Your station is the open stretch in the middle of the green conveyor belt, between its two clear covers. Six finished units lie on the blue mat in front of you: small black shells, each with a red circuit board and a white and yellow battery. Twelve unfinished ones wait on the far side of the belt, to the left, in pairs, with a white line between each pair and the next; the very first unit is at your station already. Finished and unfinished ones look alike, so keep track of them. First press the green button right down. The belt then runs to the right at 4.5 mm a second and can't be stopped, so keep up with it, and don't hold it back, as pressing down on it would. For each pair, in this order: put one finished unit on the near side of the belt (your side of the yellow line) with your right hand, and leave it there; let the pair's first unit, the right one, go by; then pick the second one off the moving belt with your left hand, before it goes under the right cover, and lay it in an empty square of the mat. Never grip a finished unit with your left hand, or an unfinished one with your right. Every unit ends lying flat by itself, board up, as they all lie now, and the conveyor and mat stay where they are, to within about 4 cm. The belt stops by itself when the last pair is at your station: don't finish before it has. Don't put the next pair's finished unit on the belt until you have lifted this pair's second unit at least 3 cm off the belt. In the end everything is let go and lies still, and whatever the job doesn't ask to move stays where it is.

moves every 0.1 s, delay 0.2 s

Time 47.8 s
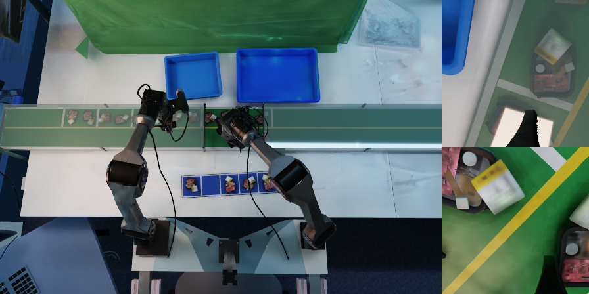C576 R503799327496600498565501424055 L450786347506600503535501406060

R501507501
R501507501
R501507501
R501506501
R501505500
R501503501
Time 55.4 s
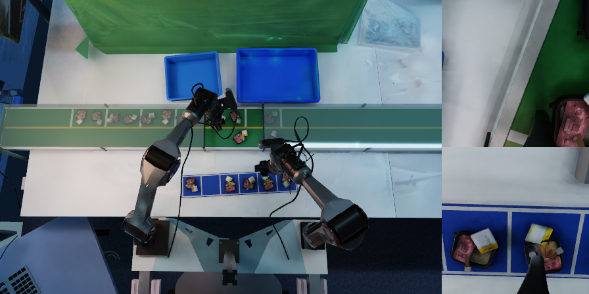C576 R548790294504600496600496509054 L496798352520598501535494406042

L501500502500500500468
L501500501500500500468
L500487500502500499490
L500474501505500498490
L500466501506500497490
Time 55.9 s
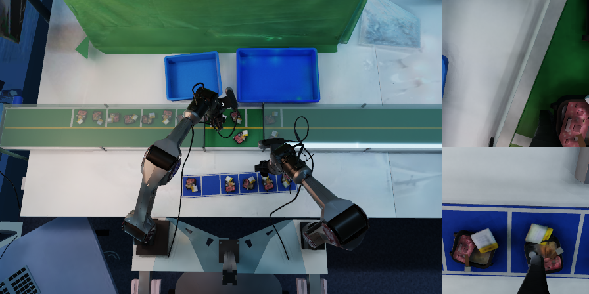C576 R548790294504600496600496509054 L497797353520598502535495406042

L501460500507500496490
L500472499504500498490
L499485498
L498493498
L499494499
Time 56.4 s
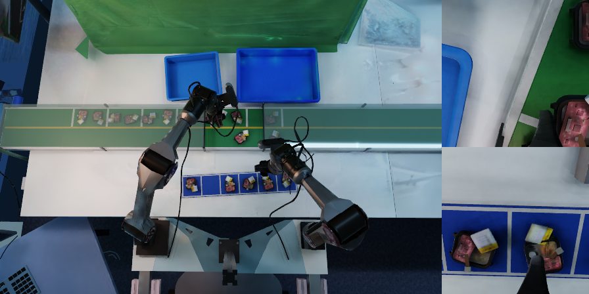C576 R548790294504600496600496509054 L497788353523597507534499406042

L499494500
L499494500
L499495500
L499496500
hold
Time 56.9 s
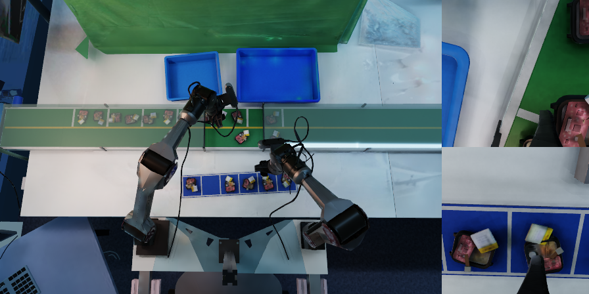C576 R548790294504600496600496509054 L497787353523597507535499406042

hold
L499502499
hold
hold
hold
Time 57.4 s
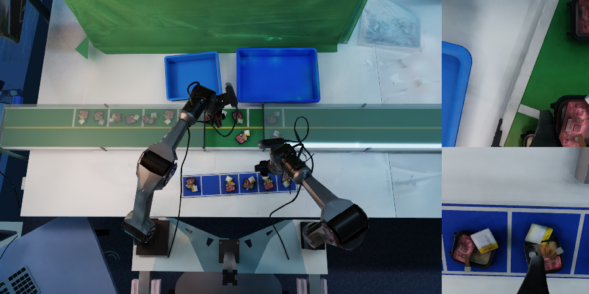C576 R548790294504600496600496509054 L497787353523597507535499406042

hold
L498500486
L496500472
L496499462500500500490
L498498461
L498498461501500500490
L500498475
L499498475
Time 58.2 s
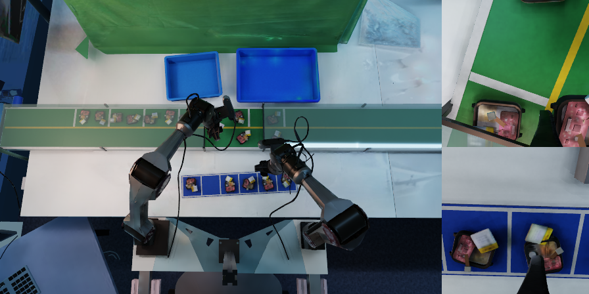C576 R548790294504600496600496509054 L494787337522598504535497406042

L498499471501500500490
L497499463
L499499474
L499499473501500500490
L498499470
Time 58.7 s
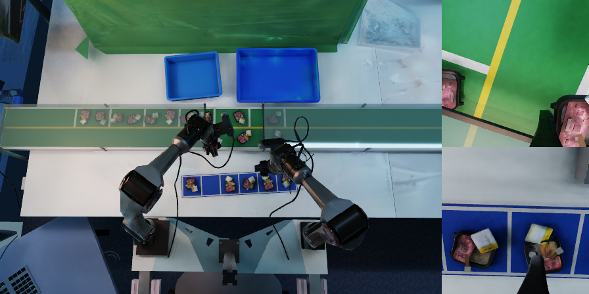C576 R548790294504600496600496509054 L493786323520598503534496406042

L497499462500500500490
L499499474
L499504474
L498508471501499500490
L497511463
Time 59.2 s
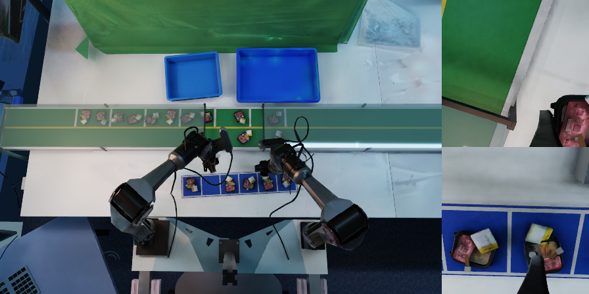C576 R548790294504600496600496509054 L491786310519598502534495406042

L499508475
L500510476501500500490
L500514474
L499517469500500500490
L499513478
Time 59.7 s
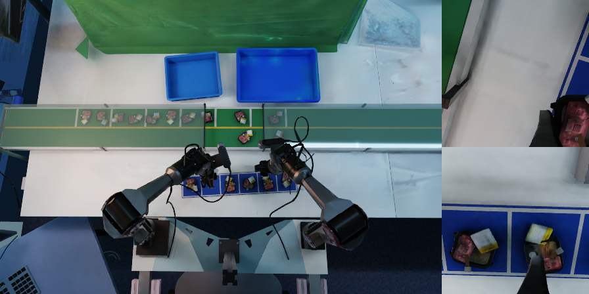C576 R548790294504600496600496509054 L489790296518598501535495406042

L501515487
L502517493
L503519495
L502517497
L502516499
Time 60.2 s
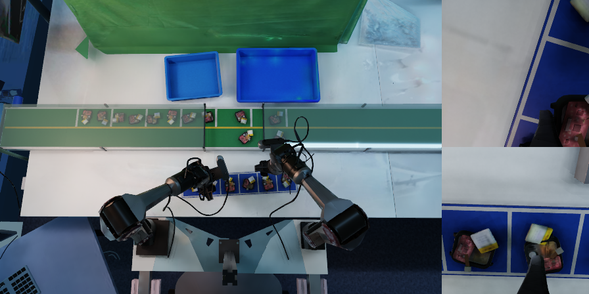C576 R548790294504600496600496509054 L488797288518598501535495407042

L502515501
L502514501
L502513501
L502513501
L502513501
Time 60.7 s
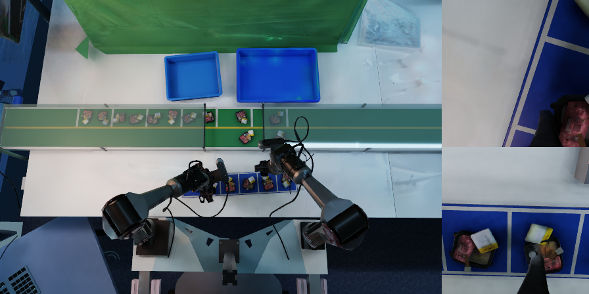C576 R548790294504600496600496509054 L488800287518598502535495407042

L501512501
L501510501
L501507501500501500516
L501506501500501500516
L501505501500501500514
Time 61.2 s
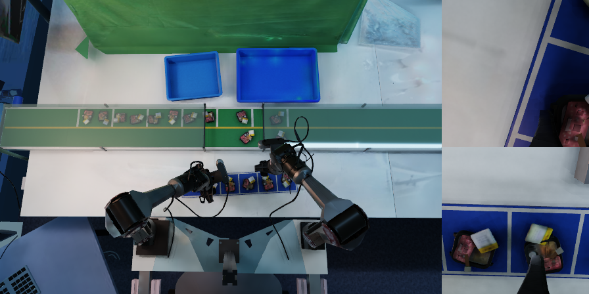C576 R548790294504600496600496509054 L488803288518598502535495407049

L501505501
L501505501
L501504501
L500503500
L500501500
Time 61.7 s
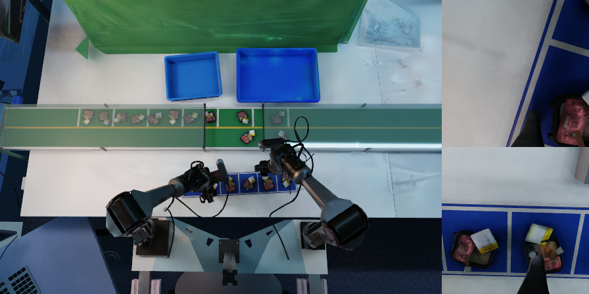C576 R548790294504600496600496509054 L488804288518598502535496406056

hold
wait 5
L498487501
L496473501
L491464510500500502500
L487461520
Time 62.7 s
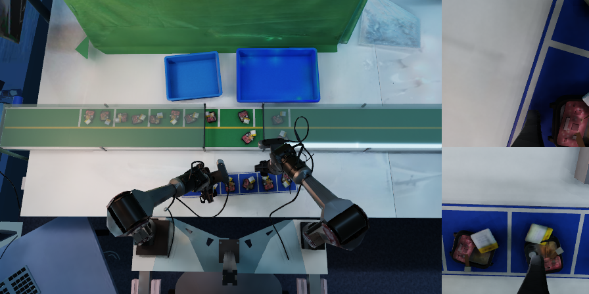C576 R548790294504600496600496509054 L487801288518598501535495406056

L484462528501500503500
R493502496 L481468532501500503500
R485503493 L478473535502501503500
R480504491 L476477537502501503500
R472507489 L475484538502501503500
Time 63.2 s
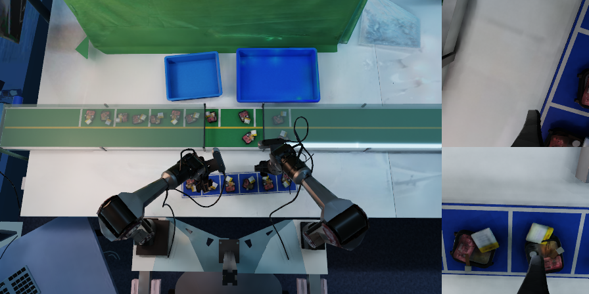C576 R546790293504600496599496509054 L482790298515599501536495407056

R466509488 L474490538502501503500
R462510487 L472495538501501504500
R472507493 L480497527501501503500
R471506493 L480496527501501503500
R467507491 L479496530
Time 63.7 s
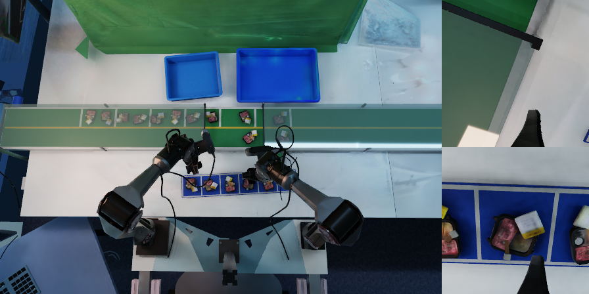C576 R535792287505600496599496509054 L473787313513599503536498407056

R460508488 L475496536
R470507492 L481496526
R471507493 L481496526500501503500
R469507492 L479496529
R463508489 L475496535500501503500
